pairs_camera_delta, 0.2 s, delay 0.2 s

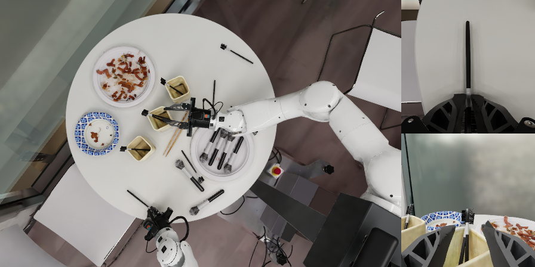R -129 -72 977, -99 -11 -3, 11 -99 8, 29. L -207 315 1081, -48 -32 81, 61 -79 5, 4. Camera 1112, 0 -6 -100

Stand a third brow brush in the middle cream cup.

R: position x=+50 y=+9 z=-2 rotation rx=+3.6 ry=+1.0 rz=-3.8 grip=+1 | L: position x=+10 y=-9 z=-32 rotation rx=-3.1 ry=-1.6 rz=+5.1 grip=-4
